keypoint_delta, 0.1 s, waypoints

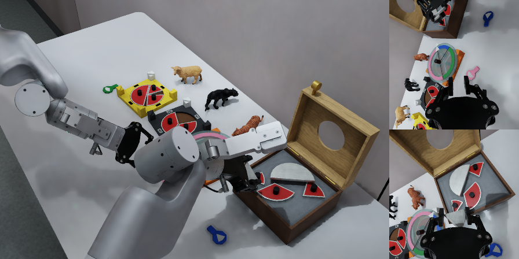R 107 612 505, 60 67 45, 28 35 -89, 44. L -92 625 564, 82 57 0, -39 57 -73, 22. Camera 717, 0 70 71, 100 0 0

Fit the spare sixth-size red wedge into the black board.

R486494495469517495446492577 L501499500494511524508490478
